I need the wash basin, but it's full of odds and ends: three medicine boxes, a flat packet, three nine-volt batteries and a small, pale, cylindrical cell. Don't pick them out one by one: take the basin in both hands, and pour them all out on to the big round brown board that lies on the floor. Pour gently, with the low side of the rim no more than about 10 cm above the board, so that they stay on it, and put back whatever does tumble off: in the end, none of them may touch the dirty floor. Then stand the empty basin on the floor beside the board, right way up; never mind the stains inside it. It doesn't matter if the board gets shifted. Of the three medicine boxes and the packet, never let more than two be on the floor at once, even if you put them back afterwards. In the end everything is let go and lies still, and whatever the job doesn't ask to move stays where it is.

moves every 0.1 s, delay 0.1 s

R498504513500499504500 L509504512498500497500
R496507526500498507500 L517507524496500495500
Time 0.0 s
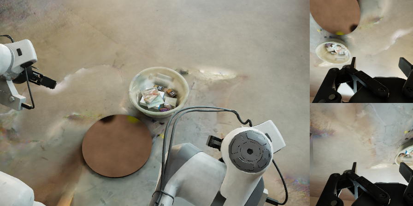C555 R553694343518588544408500538088e482646212 L408694403519589541409501542088e361647263

R494510538500497510500 L525510534494500493500
R494511547500497513500 L532512541493501491500
R496512551499497514500 L536512546492501490500
R497512552499497514500 L536512547492502490500
R498514552499497514494 L536512547492502490494
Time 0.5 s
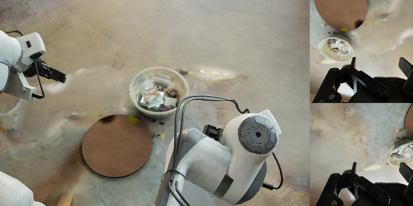C555 R550698354506589545407489535088e490638219 L415698412527589536409511540088e362638274

R498515553499496515494 L535513547492502490494
R498515552500496514500 L534513546492502490500
R499516552500495514500 L533515545493502490500
R499517552500495514500 L532516545493502491500
R499518551500495513500 L532516543493501491500
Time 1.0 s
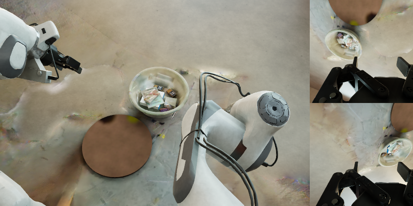C555 R547704371488589543409473531081e504627236 L426705425538589526412526539082e365627296

R499519552500495513495 L531517542493501491495
R499520552500495513495 L531518541494501490495
R499521551500496513500 L530519541494501491500
R499523550500495513500 L529520539495501491500
R498524549500495513500 L529521538495501491500
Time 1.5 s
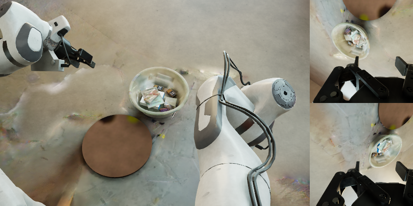C555 R544712387471586543414457527076e513622256 L436712437549585517416541536077e373623316

R498523547499494513500 L528522536494502491500
R498524547499494513495 L528523533494502491495
R498525548499494513495 L527524531494503491495
R498526547500494513500 L527524530494503491500
R498528547500494513500 L526525528494503491500
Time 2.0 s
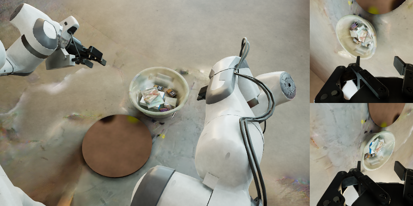C555 R542722402455580540421444524071e515624280 L445722446559580510422554531072e386623332

R498529547500494514500 L525526527494502491500
R500529546500495514500 L524526526494502491500
R501530545501495514494 L523528525494502491494
R501531544501495514494 L521528524494502490494
R499532544501494514500 L520529522494502490495
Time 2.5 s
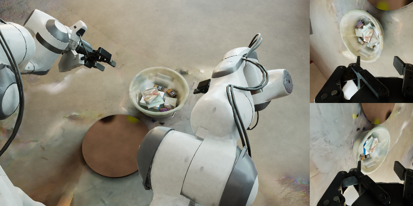C555 R539734418439571537431430520065e517634306 L454734454569573502429566526065e401629347

R498533543501494514500 L520530520494502490500
R498533543501494514500 L521531518494502490500
R498531541501495514500 L520529517494502490500
R500523532501496511500 L516520514496502492500
R501519528502497510495 L514517512497502492495
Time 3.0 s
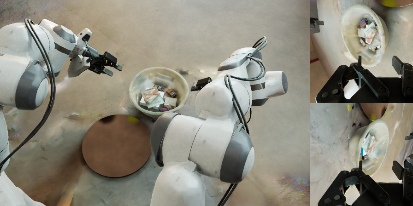C555 R538745429429562533440422518065e522647322 L459745457575566496436574520066e409637358

R500514524502497509495 L513512510498502493495
R499510521502497508500 L512509509498502493500
R499509519502498508500 L511508508499502494500
R500507516502498507500 L510506507499502494500
R500505514501499507500 L509505506499501494500
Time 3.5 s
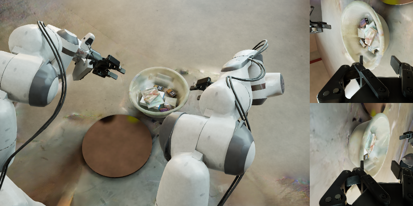C555 R537752436424556531446418516060e527657329 L461752459578562493440578517060e412643365

R500504512501499506500 L508503505499501494500
R500503512501499506500 L507502505500501495500
R499503511501499506500 L507502505500501495500
R499502511500499506500 L508501505500501495500
R499500509500500506500 L507499504500501495500
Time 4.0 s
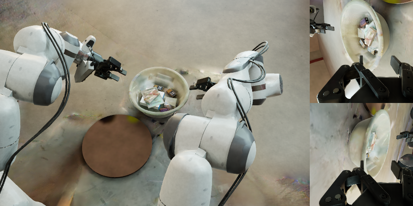C555 R537755439421554530448416514060e529662332 L463755460580560492442580515060e412645368

R500498507500500505500 L506497504501501496500
R500496505500501504500 L505496504501501496500
R500495504500501504500 L505494503501501497500
R499494503500501504500 L505494503501501497500
R499495503500501504500 L503496503501501497500
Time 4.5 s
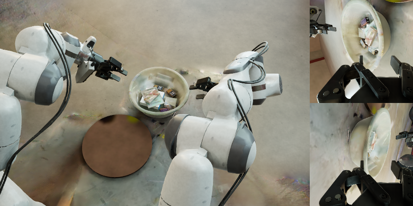C555 R537756440420553530449415514060e530665333 L464756460581558491443581515060e413646369

R500496502500501504500 L502498502
R500498501
hold
hold
hold
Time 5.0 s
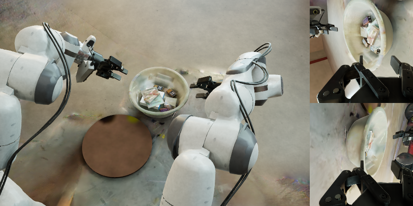C555 R537755441419549531453413514060e532666333 L464755461582556491445582516060e412647369

hold
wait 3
R497514502 L502511498
R493527504 L504523497
R488534507500500499490 L509530496500500501490
R485537510500500498490 L513534497500500501490
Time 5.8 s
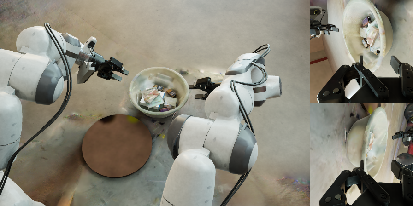C555 R536758441418549530454413515059e532667334 L465757460582556491446583516059e413648370

R485532512501500497486 L515530499501500501486
R485526512502500497494 L515525502501499502494
R487519512503500497489 L513519504502499502489
R489515510503500497494 L512515504502499502494
R494511508503500497494 L508510505502499502494
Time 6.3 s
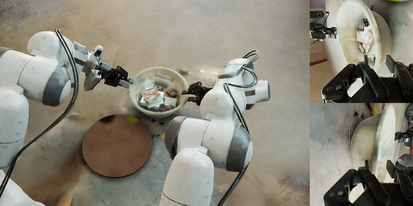C555 R529767443417548529455412516040e531672336 L471766458583555489447583516040e416653373

R498509506503500496500 L505508505502498502500
R499507505503501497463 L502506505502498503462
R499506505503501497463 L500505504501498503464
R499506504502500497466 L500504503501499503466
R498504504502500497476 L500504503501499502476
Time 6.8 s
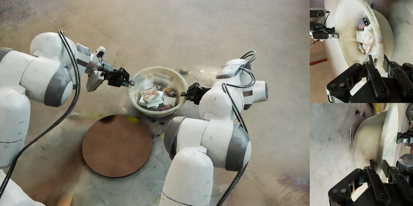C555 R528769444418549529454413516020e530673337 L472768459583555490447583516020e417654374

R496501504503499498483 L502502501501500502485
R497500503502500498484 L502502501501500502488
R499490502502500499484 L501491500500500501488
R500480500 L500481499500500501488
R500460499 L500461498
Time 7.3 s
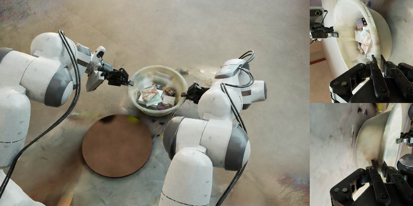C555 R528769445419550530452413515016e530672337 L472768460582556492445582517012e416653373

R500441498 L500442497
R499447496 L499448495
R498460492 L498462491497500501490
R497478487 L497480487496500501490
R496492485496499501490 L497493485495500501490
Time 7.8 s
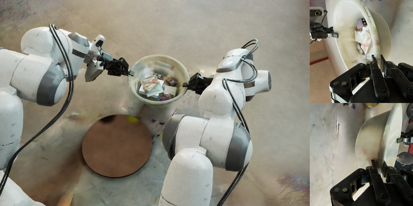C555 R529756448420550532451413512016e529668335 L473755463582556493446582520012e414648370

R496497485496499501490 L496498485495500501490
R496496486497499501490 L497497486495500501490
R497493489 L497495489496500500490
R498491492 L498493492
R498491495 L499493495
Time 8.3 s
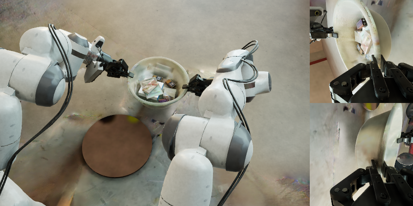C555 R529756446419550531452414514016e529666334 L472755461581557491445581517012e414647369

R499494497 L499495497
R499498499
hold
L500502501
R500502501 L501502502
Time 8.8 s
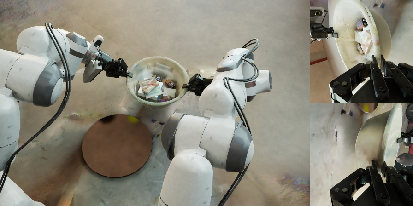C555 R528754444419550530452414515016e528664333 L472753459582557491445582516012e413646368

R501501502 L501502502
R501501502 L501502502
R501501502 L501502502
R501501502 L501502502
R501501502 L501502502
R500501502 L501502502
R492499490497500501490 L492499491498500501490
R484496477495501502490 L484497480495501502490
R478494468492501503490 L478495472493501502490
R473490459490502503490 L473491464491501503490
R471486454489502503490 L470487459491501503490
R471484454489502502490 L471485458491501503490
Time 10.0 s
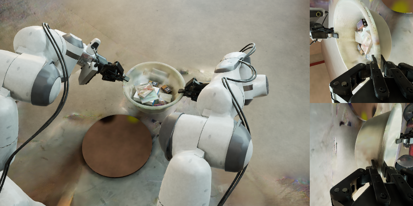C555 R523756438417549527455413520016e527660331 L467754453580558485443582511012e412644366

R471484452487503503490 L471485457489501504490
R471485450484503503490 L471486456486501505490
R472487451482503504490 L472488457485501505490
R472488451481503504490 L472489457484501505490
R472489451480503504490 L472490457483501506490
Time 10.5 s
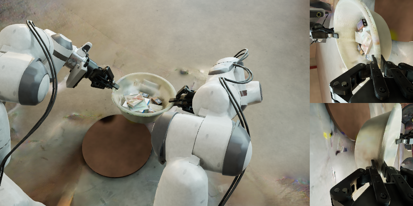C555 R512753422414548519461415536016e522649325 L456751438576559472438579497012e407638362

R473489453481503504490 L473490460484501506490
R473488453481503504490 L473490460484501506490
R473488453481503504490 L473489459484501506490
R474488454481503504490 L474489461485501506490
R473488454481503504490 L473490460484501506490
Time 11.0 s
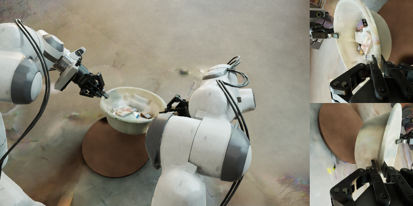C555 R502751407411545511468423555016e519643319 L447749425571556458432571481012e403636360

R473489453481503504490 L472490460484501506490
R474490455481503504490 L474491462485501506490
R474492455481503504490 L473493461485501506490
R474493454481502504490 L473495461485501507490
R475494456481502504490 L474496463485500506490
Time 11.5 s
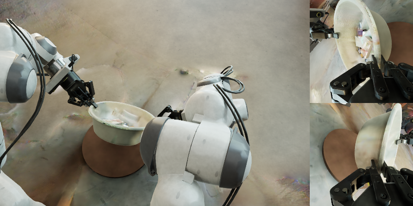C555 R493750393408539504474433569016e517639315 L438748412566552445427561470012e401635359

R475496456479502505490 L474498463483500507490
R474497456477503506490 L474499463482500508490
R481498466481502504490 L480500472486500506490
R484502472480502504490 L484505478485501507490
R486506476478502505490 L486509482482501508490
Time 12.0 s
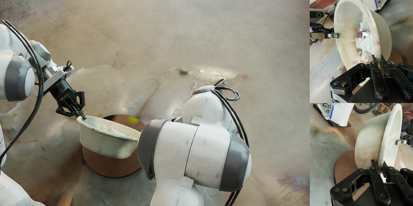C555 R483751378405530496481449584016e516637313 L428748398560543433421545458012e400636361

R489506481474502506490 L488509488479501509490
R491506487472502507490 L490509494477501510490
R497503498472501507490 L496506504477501510490
R502501507473501507490 L501503513478501510490
R506500514475500507490 L505502519480501510490
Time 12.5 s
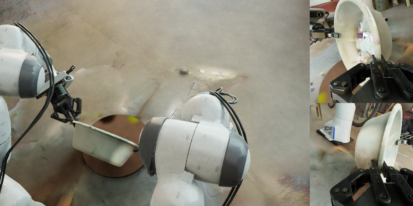C555 R479751372402517490486474596016e517641317 L425749393556528422417522448012e403643368

R508500517477500507490 L506502521482500509490
R509502518479500506490 L507503521484500508490
R509503518480500505490 L507504520485499508490
R509504518481500505490 L506506519486499507490
R508504518482500504490 L506506518486499506490
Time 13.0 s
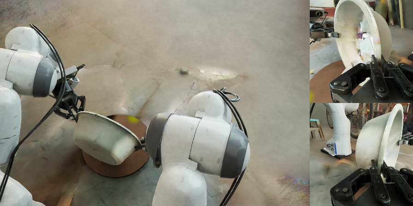C555 R480750374401505486486495599015e520647323 L427748397552515416415501447012e406652377

R508505517482501504490 L505507518487499506490
R507506517482501504490 L505507518487498506490
R507507517482502504490 L505508517487498506490
R507508517483501504490 L505508517488498506490
R507506517483501504490 L505506516488498506490
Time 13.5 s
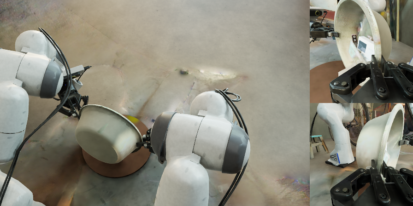C555 R481750377401497485485510598015e523653327 L428748400551505414415486448012e406660383

R507503516483501504490 L505503516488498506490
R507501516483501504490 L504502516488499506490
R507501515483501504490 L504501516488499506490
R507502515482501504490 L504502515488499506490
R507503514482501503490 L504503514488498506490
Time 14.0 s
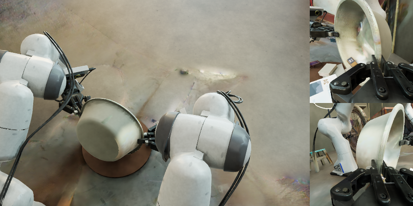C555 R482748380402486486483527595015e525659331 L429747403551493414417470453012e406668387

R506504514482501503490 L504504514488498506490
R506505514482501503490 L504505513488498506490
R499495497486501502490 L497495497492498504490
R492486481490501500490 L490485481496498503490
R493487481493502499490 L490485481
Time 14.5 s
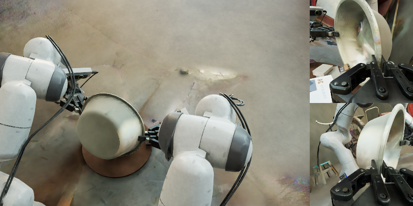C555 R482746380403478488480539590014e527661332 L429745404552483416419459458012e405673390

R495491486495502497490 L492488485
R498495492496502496490 L495492491503498501490
R500500496497502495490 L497497494504498501490
R501503497496501495490 L498500495504498501490
R501505498496501495490 L498502496504498501490
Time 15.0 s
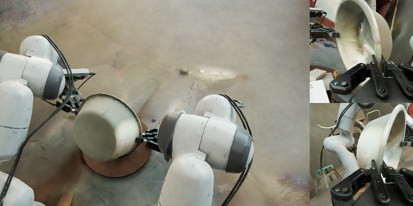C555 R480742376404476489479540589014e526657330 L428741400552481417419458459012e404669388

R502506499497501495490 L498503497504499501490
R502507500497501495490 L499504498504499501490
R502505501498501496490 L499504499504499500490
R502504501498501497490 L499503499
R502503501 L499502499
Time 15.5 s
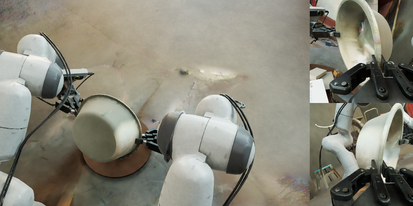C555 R480743376403478491482542589014e526656328 L427742400554484417420458457012e404667387

R502503501
R501503501
R501502500
R501502500
R501502500
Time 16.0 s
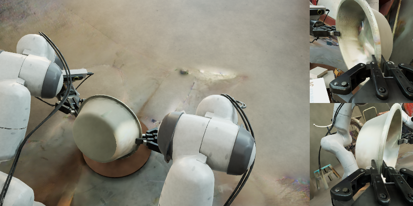C555 R480743376402480491483544588015e526655328 L427742399554485417420459456012e404666387

R501502500
R501502500
R501502500
R501502500
R501502500
R495481503504499499490 L493478504503501499490
R488461507507499497490 L486457507506501497490
R478453517513499495490 L476449517512500495490
R469450525518499492490 L467447525516499493490
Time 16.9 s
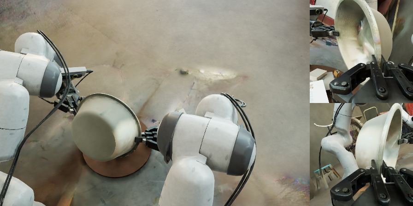C555 R479738378402481489482540590015e525652326 L425737401553489416419463455012e402663385

R463460531521500491490 L461458531518499492490
R460472534522500491490 L459470533519498491490
R469485528518500493490 L467482527514499492490
R471494529518500494490 L469491529514499492490
R472499532519500494490 L470496531514499492490
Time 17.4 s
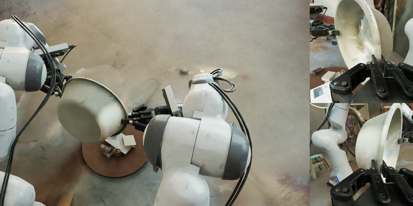C555 R467726388401495485484521597015e518643320 L413725410553505416417483447012e395655382

R474501531518500495490 L472498530513499493490
R471503535519500494490 L469500533514499493490
R469505538520500494490 L467503536515499492490
R471507536519500494490 L469505534513500492490
R470509538520499494490 L468508536514500492490
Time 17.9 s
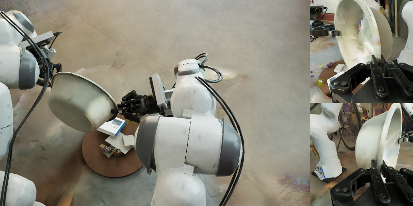C555 R458726398401505484484504599015e514643320 L404724420555517418417499444012e390656383

R470512540520499495490 L467511537515499492490
R472514537519499496490 L470512534513499493490
R471516539520498496490 L468514535514499493490
R470518541521498495490 L467516536516499493490
R474517537519498496490 L471515533514499493490
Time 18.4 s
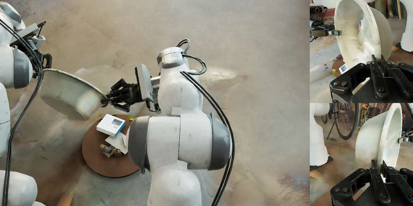C555 R448728410403517486483485597015e510645323 L394726431558529424418518445012e383660385

R473518538521498495490 L470517533515499493490
R473519540522497495490 L470519534516499492490
R478517534519497496490 L475518529513499493490
R477519535521497495490 L474520530515499492490
R476522537524497494490 L472524531518499491490
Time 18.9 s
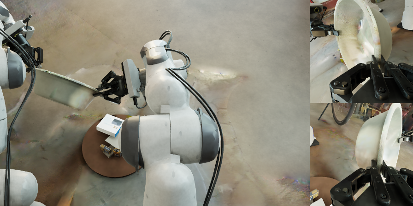C555 R438733422405528490480464591015e505650327 L383731442561542432421536451012e376664387

R482518530520497495490 L478520524514499492490
R480520530521496495490 L477522523515499491490
R480521531523496494490 L477525524517498491490
R480525533526496493490 L476528525520498490490
R479526533528495492490 L475530525522498489490
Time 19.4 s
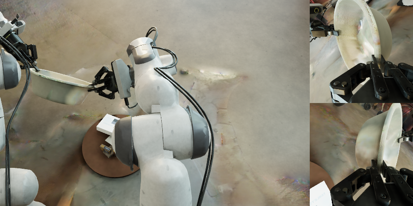C555 R432739431407536496476447581015e501653330 L377736450564550443424552460012e372666388

R480527530529495491490 L476531521523498489490
R482527527529495491490 L478532519524498489490
R485527523529495492490 L481532515524497489490
R487526521529495492490 L483531513524497489490
R489525518529495493490 L486529510524496489490
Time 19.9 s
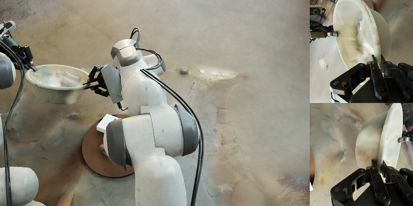C555 R426747441412547508467428561015e496657332 L370745459570558459431569480012e368666387

R490524516529495493490 L487527508525496490490
R491523513530495493490 L488527506525496490490
R492523510530495493490 L490526504526496490490
R493524506529496493490 L491528502525495490490
R494525504528496493490 L493530501524495490490
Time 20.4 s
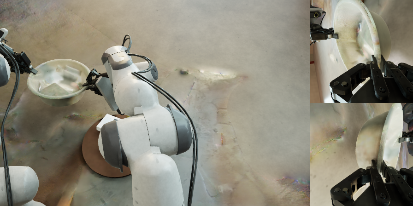C555 R423756447417552522457416534015e493660333 L367754463577560477440580504012e367662384

R495518501521497495490 L494523499517495493490
R495517499513497498490 L495522499510495495490
R495515499508497499490 L495520500505495497490
R495514499506497500490 L495519502502495498490
R494514499505497501490 L495519503501495498490
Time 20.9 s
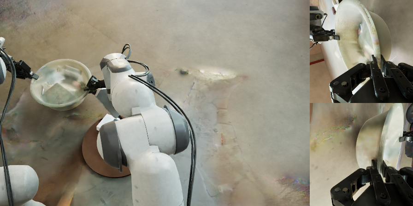C555 R424764448420552530452415519014e492662334 L367761462581558487445581518012e365660383

R493513500505497501490 L494519504501495498490
R493513500505497501490 L493519504500495498490
R492513501505497501490 L493520505500495498490
R492513502505497501490 L493520505500495498490
R492511502505497501490 L492518506500495498490
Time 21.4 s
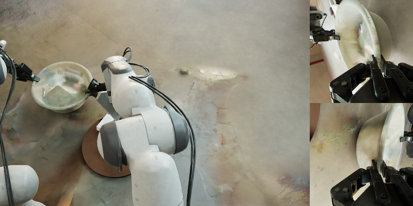C555 R424767447420552530451415519014e492663335 L367764461580558487444581519012e365661383

R492508502505497501490 L492515506500495498490
R492505503505498502490 L492512506500495498490
R492503503505498502490 L492510507501495498490
R492502503505498502490 L493510507501495498490
R492501503505498501490 L493510506500495498490
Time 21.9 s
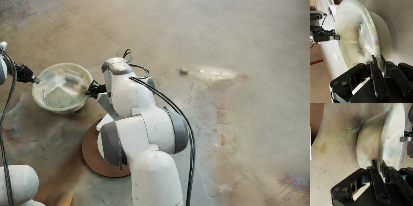C555 R424769447420552530451415519014e492664336 L367766461580558487444581519012e365662384

R492501503505497501490 L493510506500495498490
R492501502505497501490 L493510506500495498490
R492501502505497501490 L493510506500495498490
R492501502504498502490 L493509506500495498490
R493500502504498502490 L494509506500496498490
R494500502504498501490 L494508506500496498490
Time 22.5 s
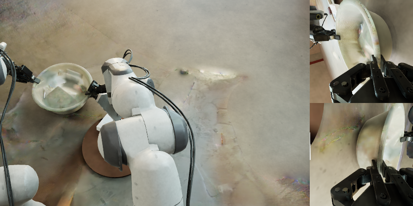C555 R423770447420552530451415518014e491665336 L367767461581558488445581519012e365662384

R494499502504498501490 L495508506500496498490
R494499501504498501490 L495508506500496499490
R494499501503498501490 L495508506500496499490
R494499501503498501490 L495508506500496499490
R494499501503498501490 L495508506500496499490
R494499501503498501490 L495508506499496499490
R494499501503498501490 L495508505499496499490
R494499501503498501490 L495508505499496499490
R494499501503498501490 L495508505499496499490
R494499501503498501534 L495508505499496499537
R494499501503498501534 L495508505499496499537
R494499501503498501534 L495508505499496499536
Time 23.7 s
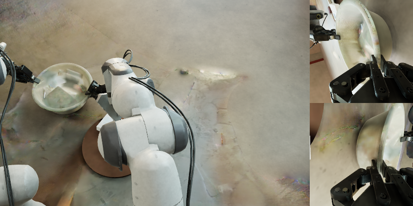C555 R424770448420552531451415518019e492665336 L366767461581558489444581518017e364662384

R489500497503496501524 L501505504499497498527
R484502494502496501515 L507503505499499498518
R484502493501496501505 L510501505499500498510
R487501494501497501500 L509500504
R493500497 L505499502
